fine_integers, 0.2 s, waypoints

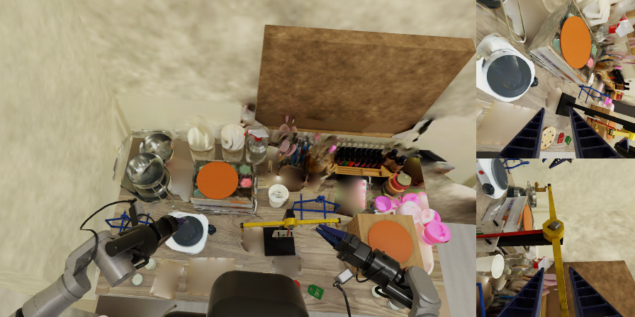R 368 -232 277, 45 89 0, 0 0 100, 34. L 361 186 255, 59 -40 -70, 40 -61 68, 34. Camera 31 14 1301, 48 1 -88, 7 -100 2
36840,-23157,27691,4644,19587,19617,3414,36058,18551,25490,22937,8225,6018,3442

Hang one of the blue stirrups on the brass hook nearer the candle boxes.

36587,-23625,27613,4650,19607,19613,3454,36035,18537,25505,22945,8213,6019,3484
